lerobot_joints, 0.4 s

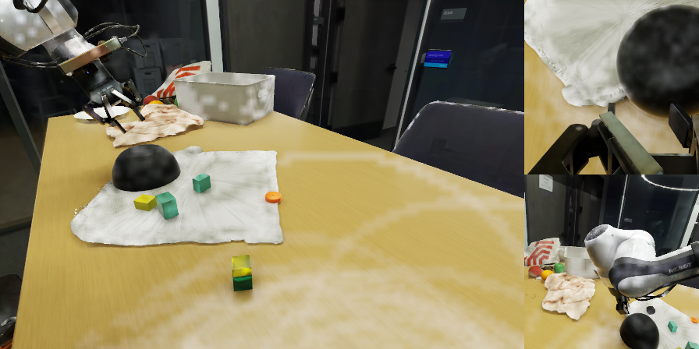R joints 16 33 37 -95 -53 102 -6, 525 363 124, 26 -46 -85, -92 14 -36, 54. Camera 161 -338 334, 71 53 -46, 59 -80 -1
{"j1.pos": 15.8, "j2.pos": 33.1, "j3.pos": 37.0, "j4.pos": -95.4, "j5.pos": -52.6, "j6.pos": 101.8, "j7.pos": -5.7, "grip.pos": 62}

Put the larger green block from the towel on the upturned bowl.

{"j1.pos": 2.0, "j2.pos": 16.9, "j3.pos": 40.7, "j4.pos": -116.6, "j5.pos": -42.6, "j6.pos": 118.1, "j7.pos": -11.9, "grip.pos": 61}
